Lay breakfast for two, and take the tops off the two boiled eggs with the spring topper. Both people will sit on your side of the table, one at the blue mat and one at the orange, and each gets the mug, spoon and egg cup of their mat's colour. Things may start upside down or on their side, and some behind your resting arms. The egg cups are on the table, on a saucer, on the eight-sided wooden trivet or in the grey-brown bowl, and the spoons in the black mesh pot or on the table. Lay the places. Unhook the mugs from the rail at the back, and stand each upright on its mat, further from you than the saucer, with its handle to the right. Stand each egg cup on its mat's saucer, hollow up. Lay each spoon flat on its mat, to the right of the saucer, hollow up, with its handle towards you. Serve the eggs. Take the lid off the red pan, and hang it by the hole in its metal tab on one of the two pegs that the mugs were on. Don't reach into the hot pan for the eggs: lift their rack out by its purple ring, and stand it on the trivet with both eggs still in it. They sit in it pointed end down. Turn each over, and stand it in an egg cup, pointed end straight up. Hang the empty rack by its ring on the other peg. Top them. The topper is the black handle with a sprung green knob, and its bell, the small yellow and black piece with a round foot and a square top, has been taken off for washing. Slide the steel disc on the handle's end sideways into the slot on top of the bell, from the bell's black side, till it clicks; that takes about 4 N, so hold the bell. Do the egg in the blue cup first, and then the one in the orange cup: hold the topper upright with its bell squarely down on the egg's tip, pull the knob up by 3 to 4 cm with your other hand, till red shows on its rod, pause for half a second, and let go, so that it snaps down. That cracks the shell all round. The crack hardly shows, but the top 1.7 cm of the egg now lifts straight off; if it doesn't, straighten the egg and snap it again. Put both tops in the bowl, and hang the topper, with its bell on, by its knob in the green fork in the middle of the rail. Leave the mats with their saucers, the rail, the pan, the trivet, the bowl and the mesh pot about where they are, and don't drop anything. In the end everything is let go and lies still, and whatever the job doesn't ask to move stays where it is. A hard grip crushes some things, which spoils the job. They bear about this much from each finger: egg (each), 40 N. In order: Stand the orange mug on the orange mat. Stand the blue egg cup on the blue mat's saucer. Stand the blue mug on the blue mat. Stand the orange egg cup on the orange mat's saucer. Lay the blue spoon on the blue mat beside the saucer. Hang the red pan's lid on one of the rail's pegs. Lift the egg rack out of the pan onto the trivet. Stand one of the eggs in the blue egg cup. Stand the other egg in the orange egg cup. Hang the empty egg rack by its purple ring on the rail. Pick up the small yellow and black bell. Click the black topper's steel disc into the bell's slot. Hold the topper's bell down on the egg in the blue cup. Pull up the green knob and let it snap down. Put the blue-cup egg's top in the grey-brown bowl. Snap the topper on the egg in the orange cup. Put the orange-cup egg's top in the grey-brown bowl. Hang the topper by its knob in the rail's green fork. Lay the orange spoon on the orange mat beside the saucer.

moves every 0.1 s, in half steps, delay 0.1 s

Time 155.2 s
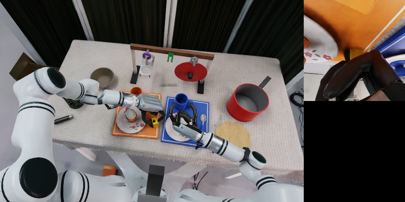C562 R531664332502521598400505501056e591643235 L504698329516579441596500527032e433602316

L500462502
L500478502
L500492502
hold
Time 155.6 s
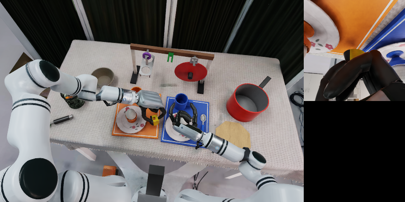C562 R531664332502521598400505501056e591642235 L504692329516579441596500527032e432596317

hold
L508474513500498498490
L513448524497498496490
L516438532499498494490
R470494500505502505500 L514442530499498496490
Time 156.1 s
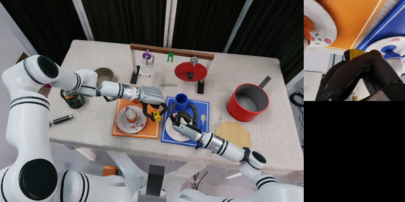C562 R531664332502521598400505501056e591643235 L506686332519578440596499528032e433592317

R441488500508504511500 L512444529
R431488497506502513500e468520504 L514446526499498496490
R453490498505502507500e487508508 L509464519
R466506505498500500500 L506470517
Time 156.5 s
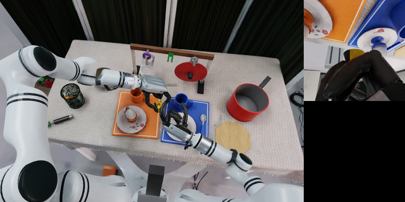C562 R522662332503516599400500503056e586646235 L509675338522577440595497530032e434585318

R469516510495500497500 L506470515498500498490
R471516510497498494500 L506470515
R476514505497498494500e509496519 L504478512
R482512504e512494516 L503482510500500500490
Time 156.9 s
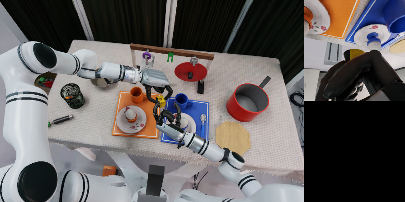C562 R516665333503518598400502503056e585646237 L510669341523576439595496530032e436582318

R486510504495500497500 L503486508
R489510506 L503488506
R489508506 L503488506500500498490
R486508504499498496500 L501488506
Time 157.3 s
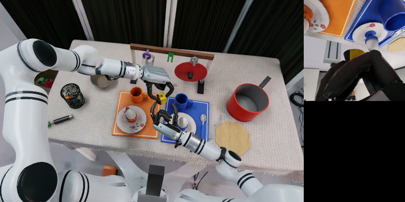C562 R513667334503520598400504503056e587646240 L511666342523575439595496531032e437580318

R486506504e508494515 L501490506
R492502501 L501494504
hold
hold
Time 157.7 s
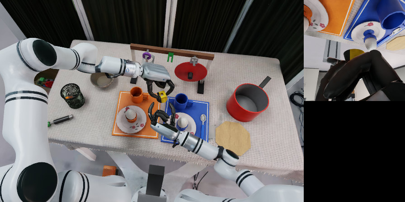C562 R511668335503520598400506502056e587645242 L511665343524575439595495531032e437579318

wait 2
R500500512498502500500
R499502522
R502500526498502498500
R501500522
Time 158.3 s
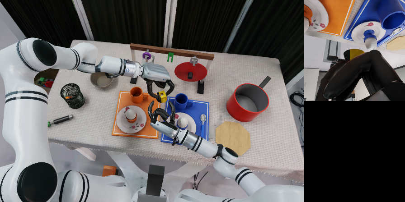C562 R511669337503521598400506502056e587645243 L511665343524575439595495531032e437579318

R502498514
R504502512
R502502514
R500500516
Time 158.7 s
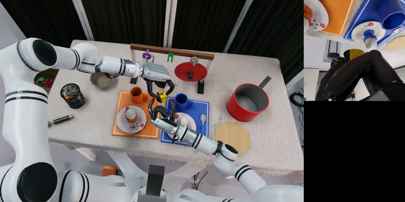C562 R512669340504522598400507502056e587645246 L511665343524575439595495531032e437579318

R500498516
R499498510500500500460
R501498504500502500460
R500498502500502500462
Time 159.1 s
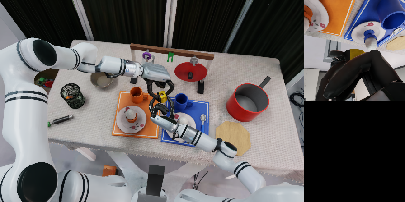C562 R511669342504522597400507502043e586645248 L511665343524575439595495531032e437579318

R500500502500500500462
R500500502500500502462
hold
hold
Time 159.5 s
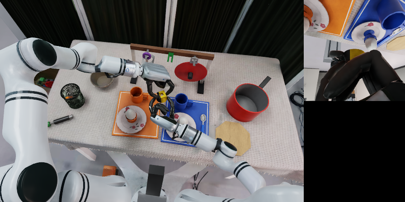C562 R511669342504522598400507503043e586645248 L511665343524575439595495531032e437579318

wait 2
L500500500500498500530
L500500500500498500530
L500500500500500500523
L500500502500500500505
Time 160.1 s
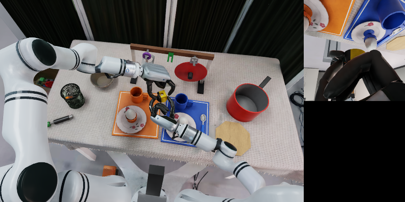C562 R512669342504522598400507503043e586646248 L511665343524575439595495531049e437579318

L500500500
hold
hold
L492478517
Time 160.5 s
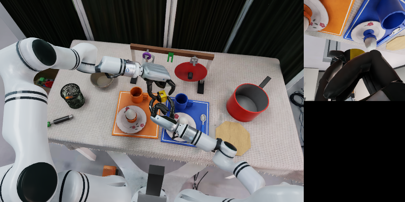C562 R512669342504522598400507503043e586646248 L511665343524575439595495531050e437579318

L484454534
L489458536
L467482507504496501491
L441494482503488504491
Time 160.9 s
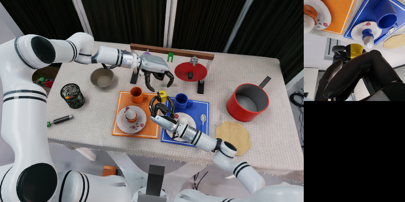C562 R512669342504522598400507503043e586646248 L509658347524575439595495532050e436576317

L427494482503482506500
L431494483503482506500
L431498481503482504500
L431500481503482504500
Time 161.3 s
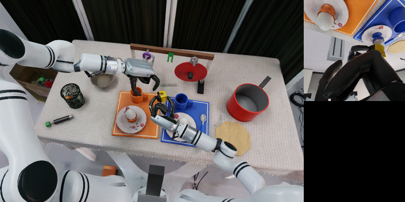C562 R512669342504522598400507503043e586646248 L495658343527578444591498541047e426568312

L431500479503482504500
L431500479503484504500
L431502479501484506500
L431504479503482506500
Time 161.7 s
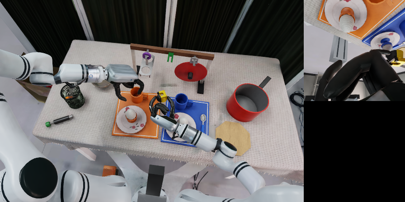C562 R512669342504522598400507503043e586646248 L481659338531580449586499551047e416563305

L430506477503482504500
L430504477501482504500
L431504479503482506500
L431506479503480506500
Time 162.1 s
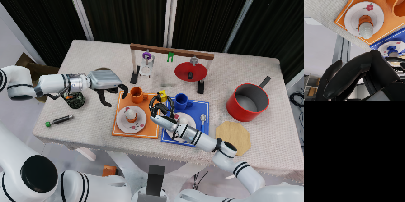C562 R512669342504522598400507503043e586646248 L467660334533583454580501560047e408560297

L431506479503480504500
L429508485503476506500
L428512490503470508500
L444510491501474506500
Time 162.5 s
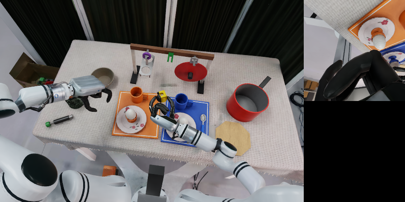C562 R512669342504522598400507503043e586646248 L452662330535586462570503572047e403559290

L449514497501472506500
L446516501503466508500
L440520502501460508500
L442518504501460506500
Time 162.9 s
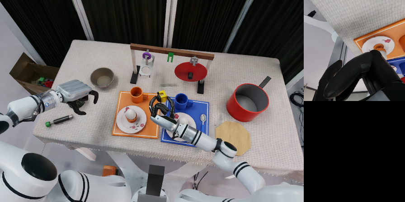C562 R512669342504522598400507503043e586646248 L441665329537589472553505585047e399559284

L446518505501462506500
L446520505501462506500
L448520503503462506500
L446520503503462508500
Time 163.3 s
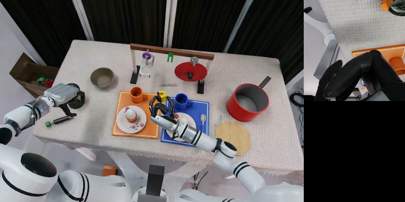C562 R512669342504522598400507503043e586646248 L429669331537592483529506596047e396562282

L446522503501460508500
L444522504503460508500
L446522503503462506500
L446522503503462506500
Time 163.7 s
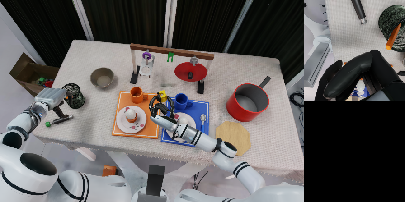C562 R512669342504522598400507503043e586646248 L417674331533594495502505600047e394568284

L446524503503462508500
L446526503503462508500
L454542504503466508500
L462554505503472508500
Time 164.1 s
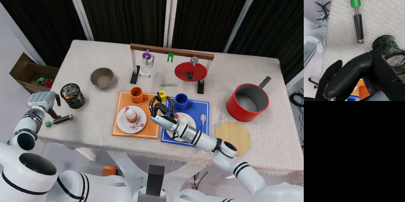C562 R512669342504522598400507503043e586646248 L406679332527596505476502597047e393578286

L478550503501480504500
L490542503500488502500
L499538504
L502534502
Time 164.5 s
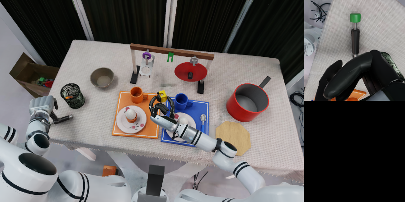C562 R512669342504522598400507503043e586646248 L402689333524597509464500593047e394590289

L500528500
L502522502
L502520500500498500500
L502516500
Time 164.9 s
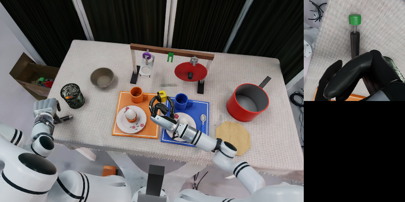C562 R512669342504522598400507503043e586646248 L402694333523597509464500593047e394595289

L500514500
L498514502
L498516502
L502510500
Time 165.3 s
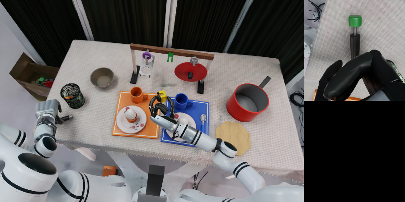C562 R512669342504522598400507503043e586646248 L402697333523597509463500593047e395598290

hold
hold
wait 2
L503520504
L507538509
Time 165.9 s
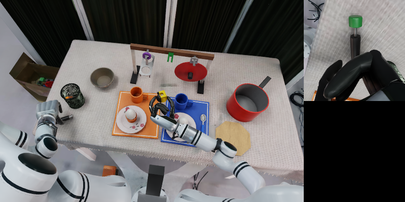C562 R512669342504522598400507503043e586646248 L402698333523597509463500593047e395600290

L511540507
L509532505
L504518501500500498460
L502506500500500498460
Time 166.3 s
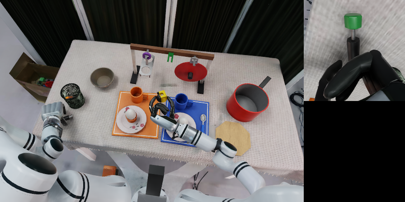C562 R512669342504522598400507503043e586646248 L404705335524597509463500593033e397606290

L498500500500500500486
L498500500500500500486
L498500500500500500486
L498486500
L498470500
L498460502
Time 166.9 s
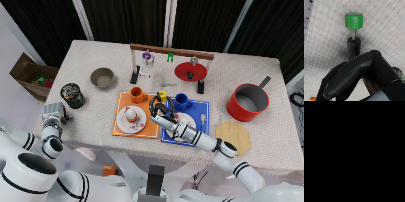C562 R512669342504522598400507503043e586646248 L404704334524597509463501593018e397605290

L499458504
L499476504
L497490505
hold
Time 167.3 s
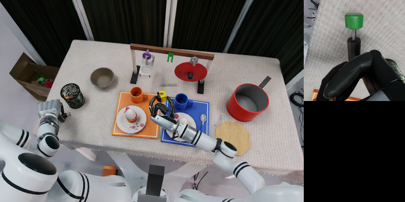C562 R512669342504522598400507503043e586646248 L404698334524597509463501593018e395599290

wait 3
R495492497507498493490 L496470499494506503490
R491486493514496486490 L491440495487512506490
R491486491518494481490 L485424496483516506490
R495494495511498488490 L489454495488508504490
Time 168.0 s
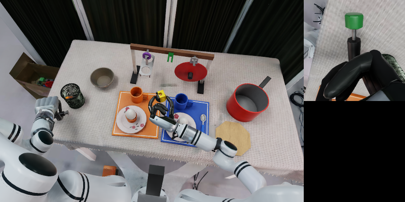C562 R510667341504515599401512502043e587645248 L403690334522597501469506595018e395589291

R494496499513498488490 L512460496488504500490
R492494499518496483490e510492515 L535454493479504497490
R490494501518494483490e513490520 L539444503479506497490
R492496501516496484490 L547460502483498494490
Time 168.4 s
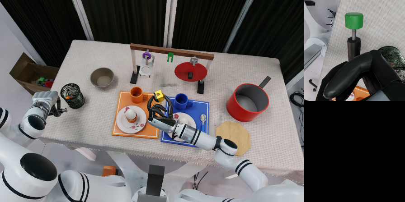C562 R509665341502503600403522501043e588644250 L407681333522597488473517595018e399572293

R492496501518496483490 L563472500485492490490
R492496501518494481490 L573478500484490488490
R497498505511498488490 L543486502491494493490
R497496505513498488490 L545488502491492493490
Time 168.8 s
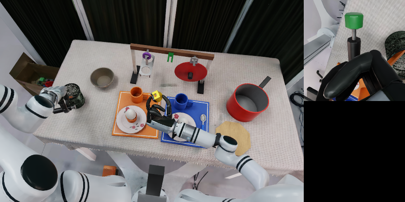C562 R507665341498492600405533501043e589643252 L418675333529594479471529591018e408561297

R492494503518496485490 L556486498489490491490
R492494503520496483490 L575480504488490487490
R499500504511498488490e510488517 L543488502493492493490
R499498504511498488490e513488518 L545488504493492493490
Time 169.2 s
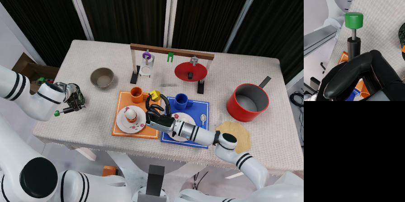C562 R505664341494481598409541503043e590642254 L429672333535590474468538587018e415556300

R494496503514496486490 L557486502489488491490
R490494501518496483490 L577482506486488488490
R494496501513498490490 L547490502491492491490
R496496503513498490490 L549490501493492491490
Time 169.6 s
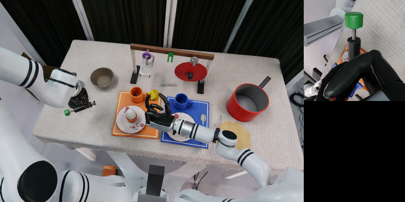C562 R504663341490472596413549505043e591640257 L440669334542586470465546581018e422552302

R495496505516496486490 L559486500489490491490
R493494505520496483490 L577484504486488488490
R497496505513498488490 L546492500491490491490
R494496503513498488490e510486517 L546494500489490493490
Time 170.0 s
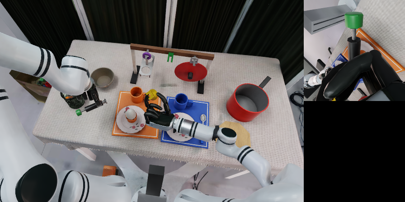C562 R502662342485463592417556508043e591639259 L452667334549580467463554575018e427551303

R492494503518496483490 L559492500483488492490
R492496503516496484490 L575490502482486488490
R488496502521496479490 L560502496475482493490
R482496498527496474490 L554512495467482496490
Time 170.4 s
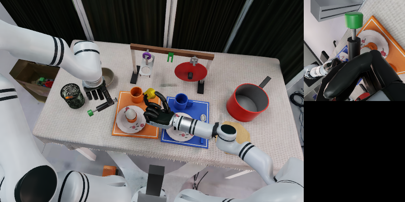C562 R500661342478455586424563514043e593637262 L463665334556573462460565565018e432554307

R471500494527504474490 L545518492465480497490
R464506491523510477490 L533520489467482498490
R472506490516508484490 L517518492478488499490
R481506493511508488490 L515508492484492500490
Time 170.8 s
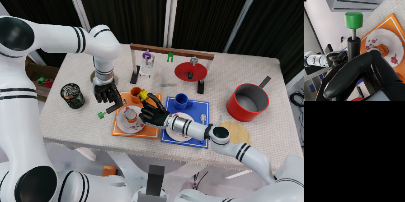C562 R494661340472445579436572527043e593636263 L471668334562563453455577545018e438563313

R481504493507508491490 L513500494488494500490
R481504491507506493490 L513498494490494499490
R485504494505506495490 L509500495490496501490
R487504496505508495490 L509500495492496501490
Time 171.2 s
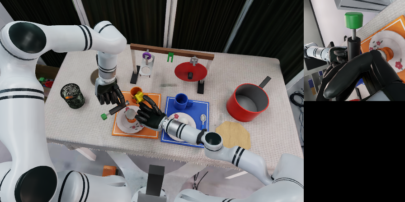C562 R491663339472443577441574534043e592637264 L473668333564559451453581537019e440568315

R487502494505506495490 L510500497492496499490
R487502494503506495490 L510500497492496499490
R487502496503506495490 L508500497494496501490
R492500497 L505500495
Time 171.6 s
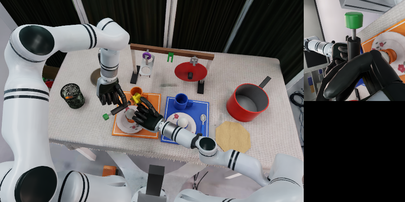C562 R488663338474441577446575538043e590638264 L475668332565557450453582531019e442571317

hold
hold
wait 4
L504494501
L508486503498502502490
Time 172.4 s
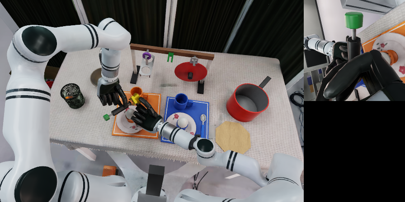C562 R488663338474441577446575539043e589638264 L475668332565556449452582530019e443571317

L511486505
L510492503
L508494501
L508492501
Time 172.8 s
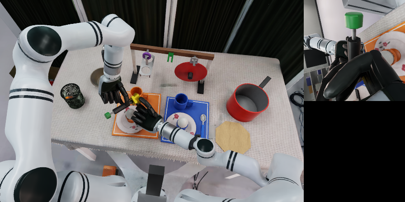C562 R488663338474441577447575540043e589638264 L477666332564557448451582530019e446571317

L508488499
L508484497
L508482499
L508482499
